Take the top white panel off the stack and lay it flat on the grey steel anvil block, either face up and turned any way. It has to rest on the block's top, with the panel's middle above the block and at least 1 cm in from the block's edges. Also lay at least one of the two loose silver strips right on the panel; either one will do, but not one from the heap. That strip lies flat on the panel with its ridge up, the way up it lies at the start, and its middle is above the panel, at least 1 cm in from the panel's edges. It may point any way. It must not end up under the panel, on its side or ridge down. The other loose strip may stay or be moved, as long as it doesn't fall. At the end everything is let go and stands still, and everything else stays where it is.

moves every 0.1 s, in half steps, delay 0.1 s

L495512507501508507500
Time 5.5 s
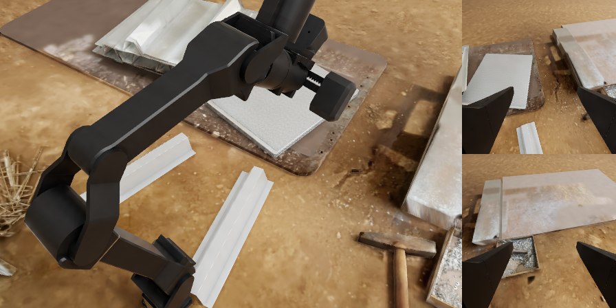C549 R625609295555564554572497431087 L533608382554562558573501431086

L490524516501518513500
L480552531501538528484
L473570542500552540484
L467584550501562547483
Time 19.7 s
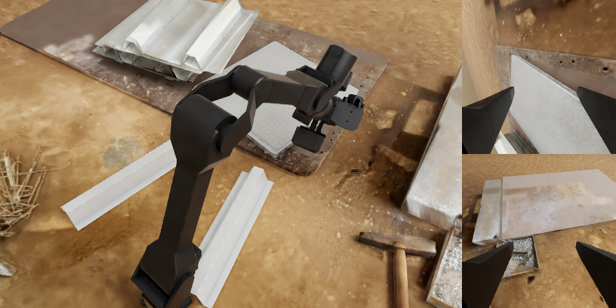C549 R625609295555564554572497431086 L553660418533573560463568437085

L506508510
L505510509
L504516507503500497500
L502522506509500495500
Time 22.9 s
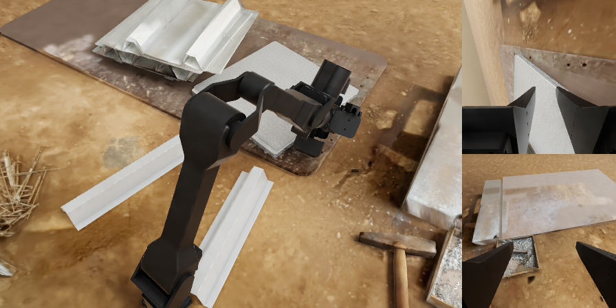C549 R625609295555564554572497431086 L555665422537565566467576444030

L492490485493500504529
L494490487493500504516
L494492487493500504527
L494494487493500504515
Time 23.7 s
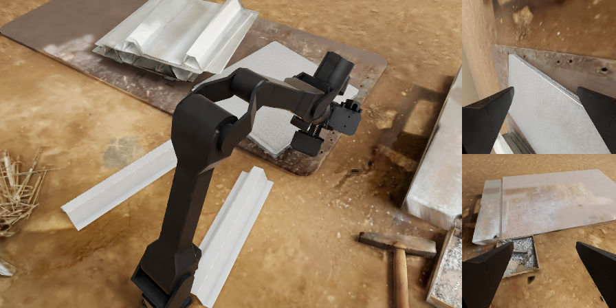C549 R625609295555564554572497431086 L553662418533572561464570438085

hold
hold
L500496497
L497490497
L500486500
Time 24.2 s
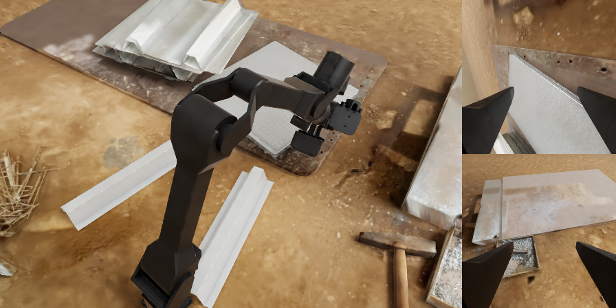C549 R625610295555564554572497431086 L553662418533572561464569438085

L505482503498500501500
L511490509
L512500514497500503500
L513508515
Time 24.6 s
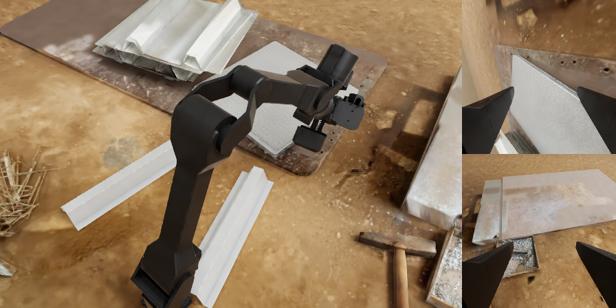C549 R625610295555564554572497431086 L554660419533573560463568437085

L513508515497502503500
L515508517
L515508517498500501500
L511518512503500497500
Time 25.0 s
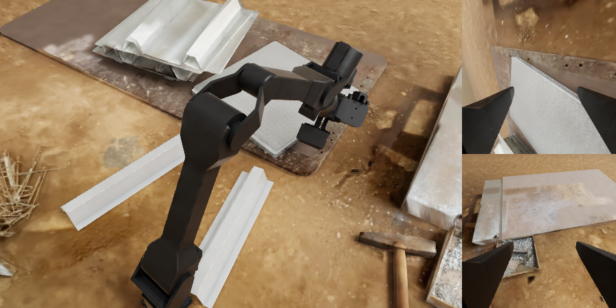C549 R625610295555564554572497431086 L556661422532574559462567436085

L508522509509500495500
L505528506515500492500
L504530507516500491500
L506524513513500491500
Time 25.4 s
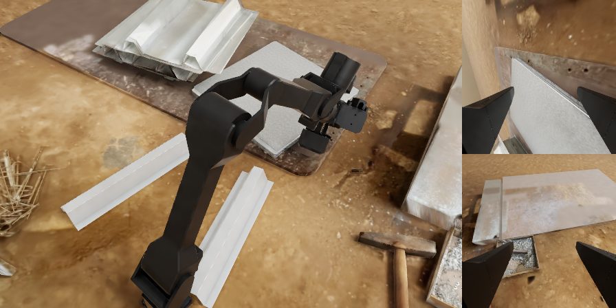C549 R625610295555564554572497431086 L558666423535569563465572440085

L512514519510500494500
L513500521507500496500
L512496519506502498500
L505496512504500499483
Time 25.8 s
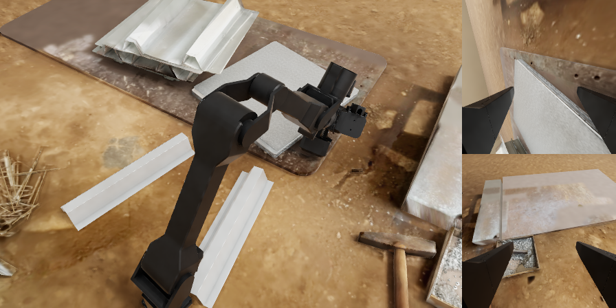C549 R625610295555564554572497431086 L560668426538563568468577445085

L501496504502500499483
L499496498500500500470
L499494496500500500486
L499492496500500500464
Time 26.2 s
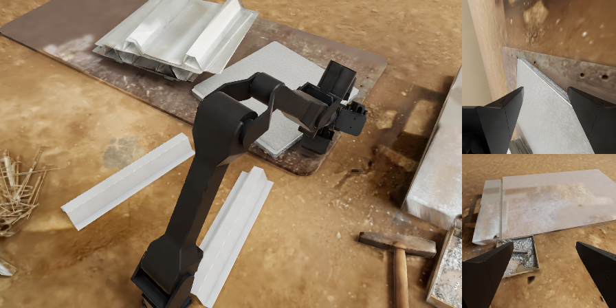C549 R625610295555564554572497431086 L560668427538562568468578446048

L498494494500500500485
L498494494500500500474
L496496495500500500494
L499496498502500499487
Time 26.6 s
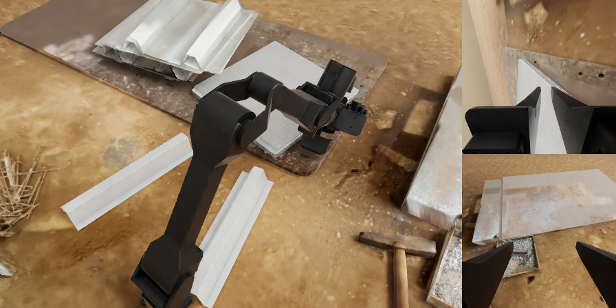C549 R625610295555564554572497431086 L560666426538562568468578446007

L500498500
hold
hold
hold
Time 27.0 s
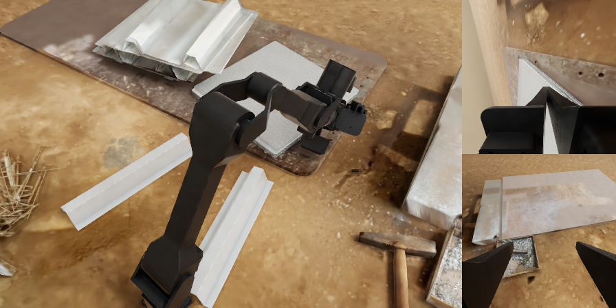C549 R625610295555564554572497431086 L560666426539562569469579447000

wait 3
L499498498498500501514
L499498493497500503508
L495494491495500504523
L494492490494500502511
L492492488493500504530
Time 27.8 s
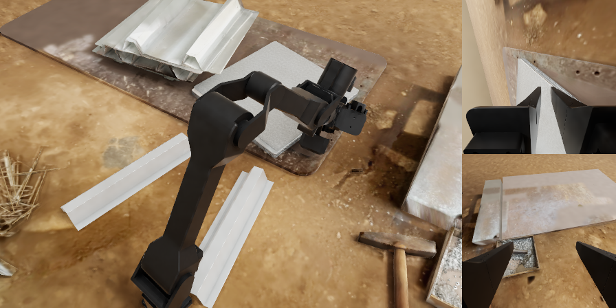C549 R625610295555564554572497431086 L559665425537564567467577445020

L494492487493500504516
L492492485493500504529
L492494485493500504517
L492494485491500505527
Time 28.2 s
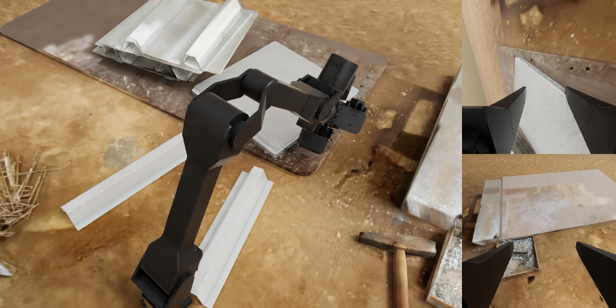C549 R625610295555564554572497431086 L557664423535568564465573441059

L494492487491500505514
L495494488495500504515
L496496493
L497500497498500501505
